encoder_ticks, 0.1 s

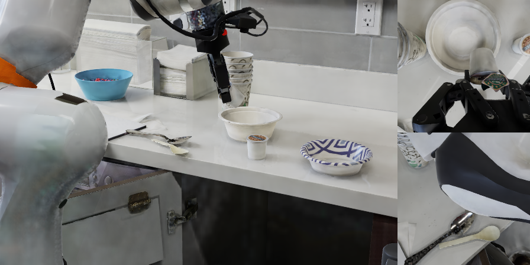R joints 10 34 0 -81 -15 121 -109, 741 84 114, 13 -19 -97, -81 -58 0, 47. Camera -520 -567 491, 82 47 -31, 50 -87 0
2164,2439,2045,1132,1883,3420,804,47

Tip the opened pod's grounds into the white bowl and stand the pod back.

2163,2443,2046,1138,1891,3419,802,7
